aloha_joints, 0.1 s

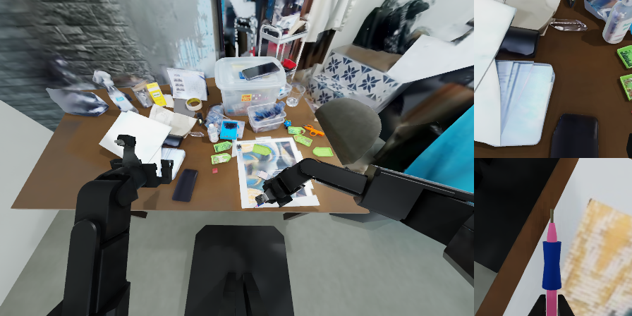R joints -33 35 73 -94 -18 57 40, 357 -97 14, -16 32 -93, 88 48 1, 7. L joints -18 -13 12 132 17 0 -65, 420 281 202, 77 1 -64, 0 -100 -1, 99. Torso joints 36. Base. Camera 219 23 591, 50 0 -87, 2 -100 0
[-0.314, -0.220, 0.203, 2.297, 0.292, -0.002, -1.133, 0.99, -0.584, 0.611, 1.280, -1.635, -0.311, 1.002, 0.691, 0.07, 0.036, 0.000, 0.000, 0.000]

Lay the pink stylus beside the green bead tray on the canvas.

[-0.314, -0.220, 0.203, 2.297, 0.292, -0.002, -1.133, 0.99, -0.584, 0.611, 1.280, -1.640, -0.330, 0.992, 0.728, 0.00, 0.036, 0.000, 0.000, 0.000]
